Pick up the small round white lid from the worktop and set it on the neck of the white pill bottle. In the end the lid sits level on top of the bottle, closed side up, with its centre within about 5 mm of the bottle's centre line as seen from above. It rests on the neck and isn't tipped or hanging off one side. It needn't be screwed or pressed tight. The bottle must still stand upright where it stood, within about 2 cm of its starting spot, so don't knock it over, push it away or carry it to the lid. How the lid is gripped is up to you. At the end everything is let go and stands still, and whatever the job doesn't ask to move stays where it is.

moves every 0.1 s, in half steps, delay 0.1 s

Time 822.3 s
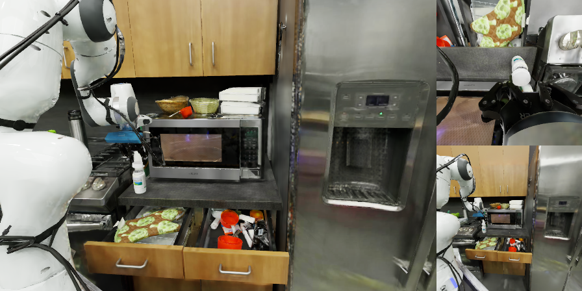C516 R410594498501598519400499510051e420469387

R498498494
R497498497
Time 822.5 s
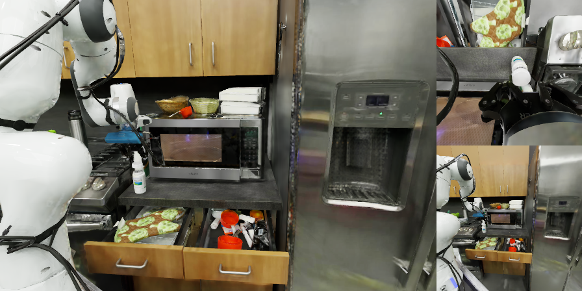C516 R410594498501598519400499510051e420469387

R497498497
R497496497
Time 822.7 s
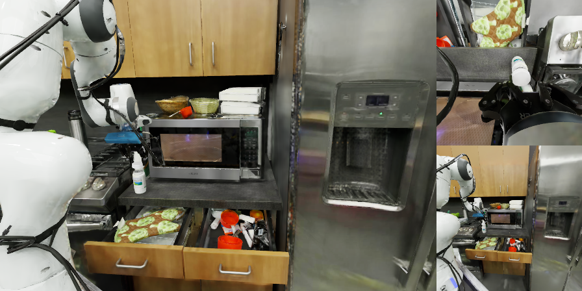C516 R409595498501598519400500509051e420469387

R499496499
R500494497
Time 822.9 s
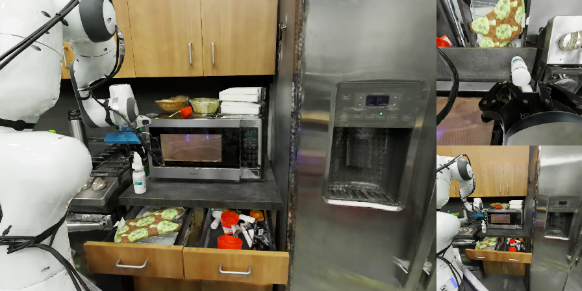C516 R409595498501598519400500509051e420469387

R500494497
R502494496
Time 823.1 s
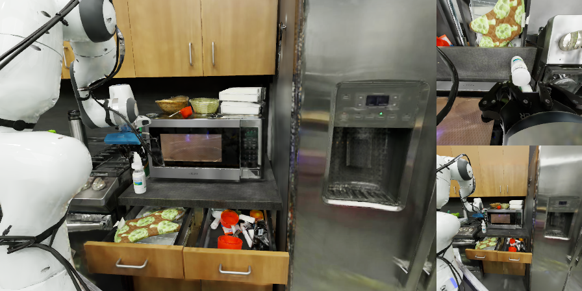C516 R409595498501598520400499509051e420469387

R502494496
R503496497
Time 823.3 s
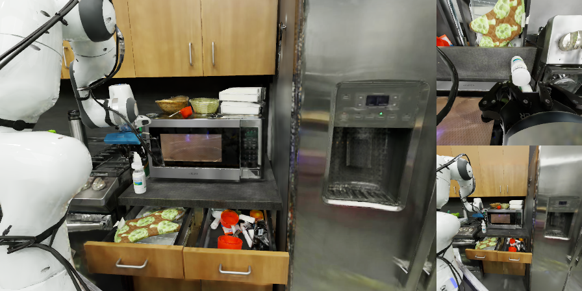C516 R409594498501598520400499509051e420468386

hold
hold
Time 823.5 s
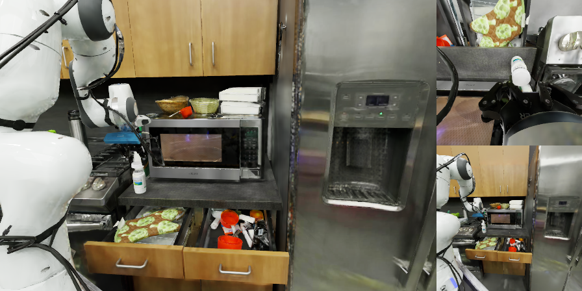C516 R409594498501598520400500509051e420468386

hold
hold
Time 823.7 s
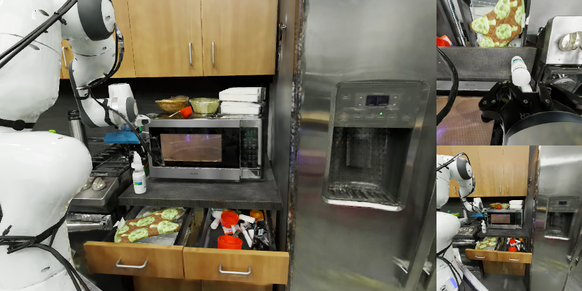C516 R409594497502598520400500509051e420468386

R500504503
R498508504
R498512504
R497516505
R497520505
R497524508
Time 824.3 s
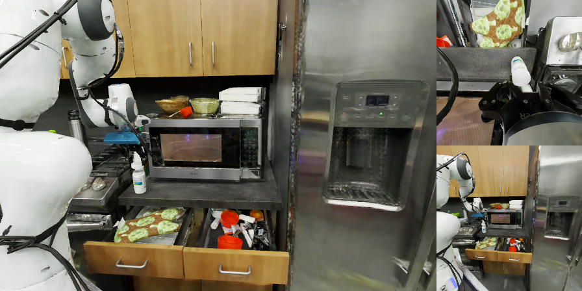C516 R409594497502598520400500509051e420468386

R497528508
R496532511
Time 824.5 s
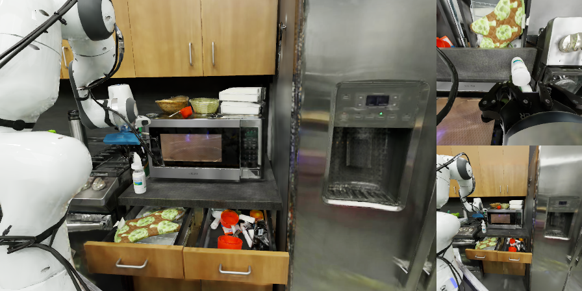C516 R409595497502598520400500509051e420468386

R496532511
R496532511
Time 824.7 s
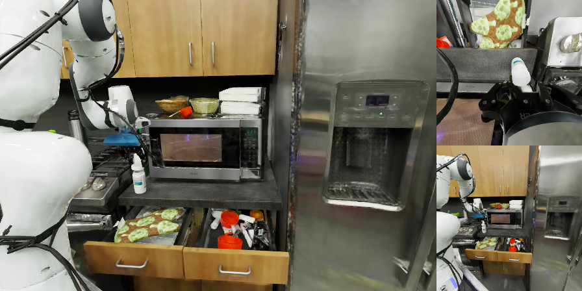C516 R409596497502598520400500509051e420469386

R496532511
R497534508
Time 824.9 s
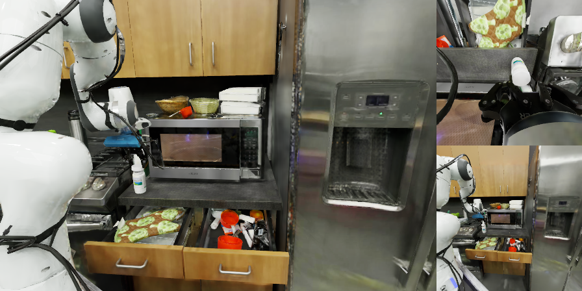C516 R409597497502598521400500509051e420469387

R498538507
R498536507
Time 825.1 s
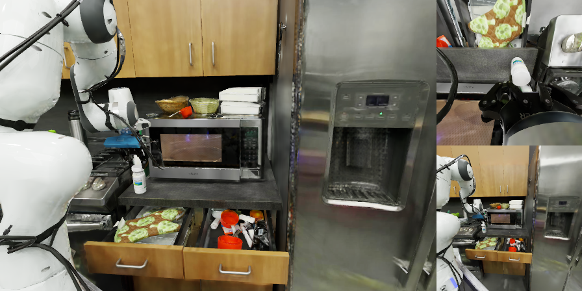C516 R409598497502598521400500509051e420469388

R498532510
R496528511
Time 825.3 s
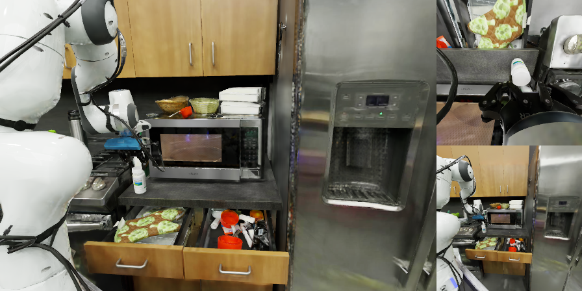C516 R409600497502598520400500509051e420470388

R496522511
R496520511
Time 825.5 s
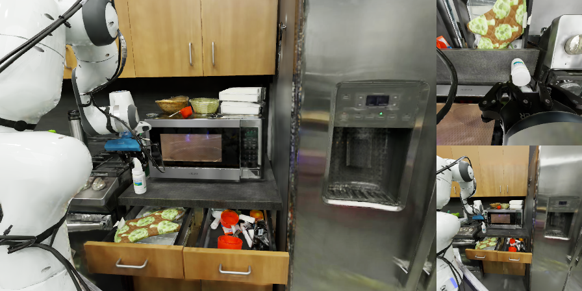C516 R409601497502598520400500509051e420470389

R496516511
R496514511
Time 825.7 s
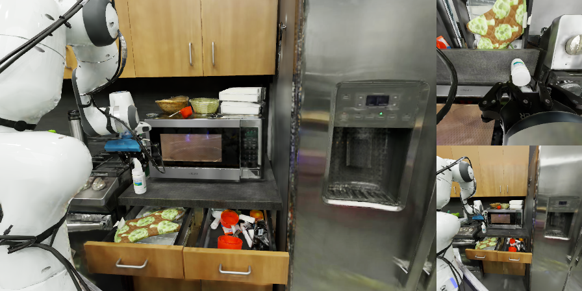C516 R409601497502598520400500509051e420471389

R496514511
R496514511
R496514511
R498512510
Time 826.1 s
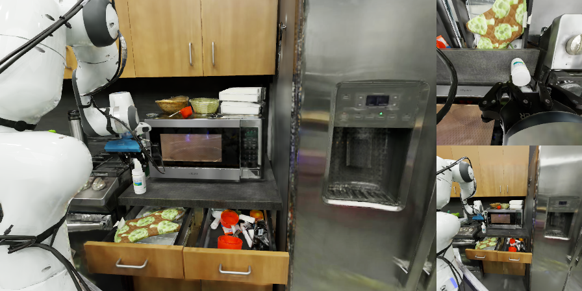C516 R409602497502598521400500509051e420471389

R498512507
R498512507
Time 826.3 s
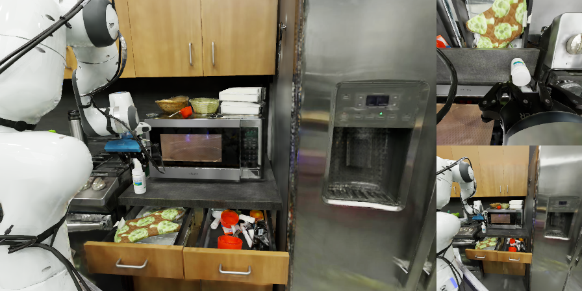C516 R409602498502598521400500509051e420471390

R500500500
R500500500
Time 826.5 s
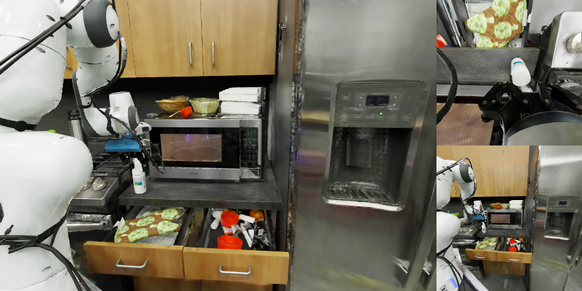C516 R409602498502598521400500509051e420471390

hold
hold
R500500500500500500526
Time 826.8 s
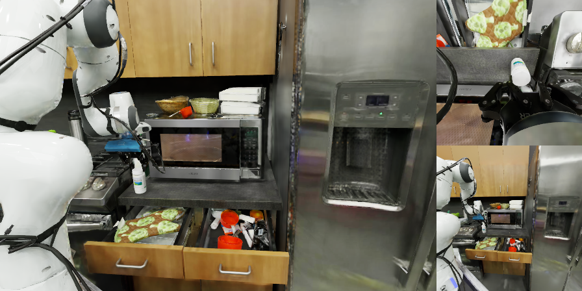C516 R409602498502598521400500509051e420471390

R500500500500500500526
R500500500500500500526
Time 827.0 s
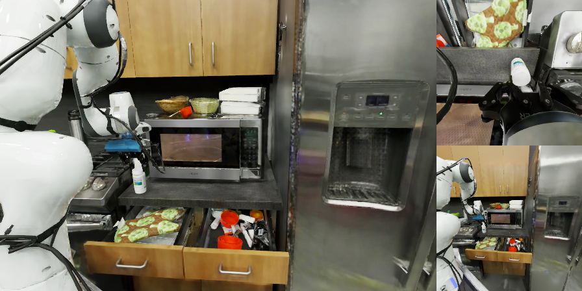C516 R409602498502598521400500509054e420471390

R500498500500500500520
R501494501500500500511
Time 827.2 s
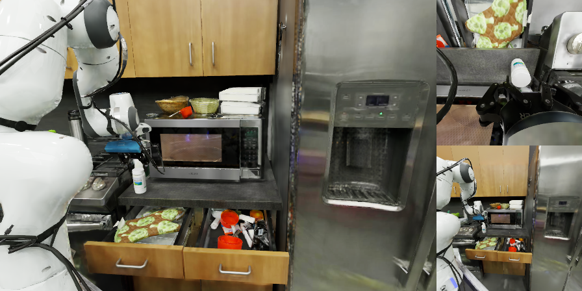C516 R409603498502598520400500509070e420472390

R501492501
R500492500
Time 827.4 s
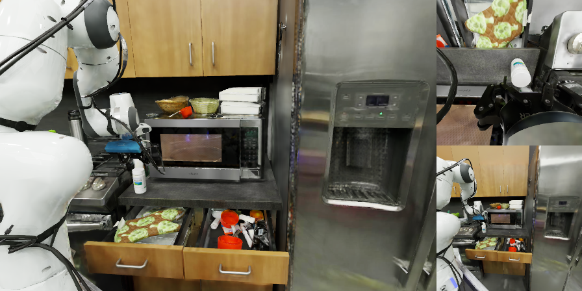C516 R409603498502598521400500509077e420472391

R500494497
R502496496
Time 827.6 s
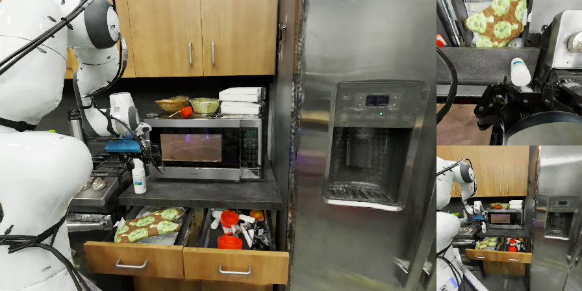C516 R409602498502598521400500509076e420472391

R500496494
R500496494
R500496494
R500496494
R501484492
R501472489
R499440474
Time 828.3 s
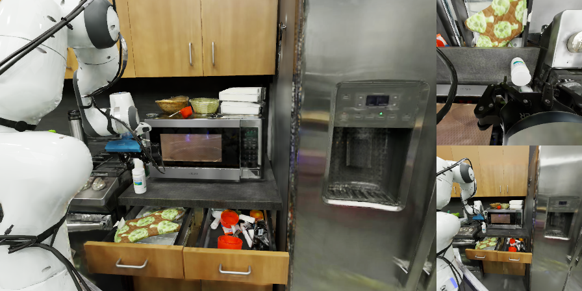C516 R409602499502598521400500509076e420471390

R495414461
R493400437
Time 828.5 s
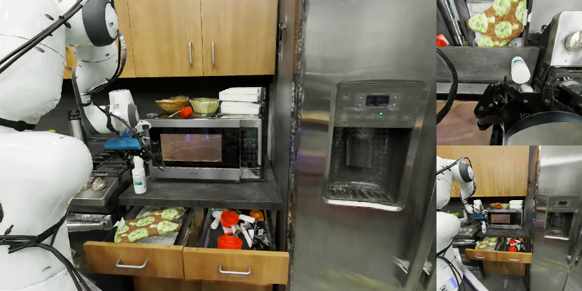C516 R409598498502598521400500509076e420470388

R491396417
R495420416
